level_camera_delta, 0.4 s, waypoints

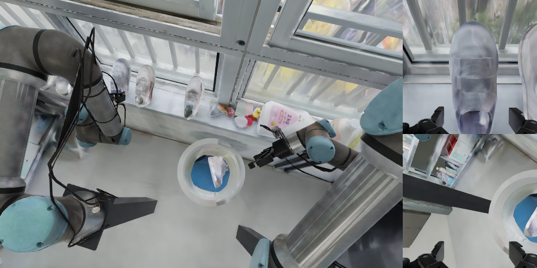R 210 927 139, -74 60 -30, 43 77 47, 88. L -426 1010 510, 16 73 67, 97 2 -25, 87. Camera 1097, 0 96 27, 100 0 0

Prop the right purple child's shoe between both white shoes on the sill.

L490459462500500500500
